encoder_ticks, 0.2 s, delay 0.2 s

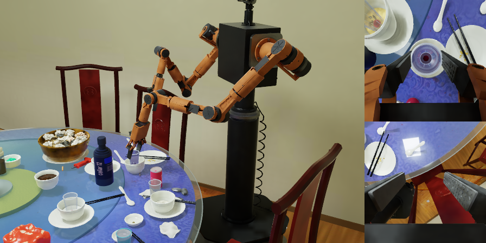R joints 122 -66 -84 -117 30 133 8, 377 -395 203, 26 2 -96, 3 -100 -1, 72. L joints -127 -109 147 -57 -21 72 -2, 570 -49 95, 20 -29 -94, -82 -58 0, 52. Camera 932 1685 909, -31 -88 -34, -94 34 0
3432,1295,1088,720,2392,3558,2134,72,600,809,3718,1402,1811,2868,2021,52

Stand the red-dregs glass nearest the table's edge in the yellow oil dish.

3432,1295,1088,720,2392,3558,2134,72,601,811,3731,1419,1804,2845,2019,70
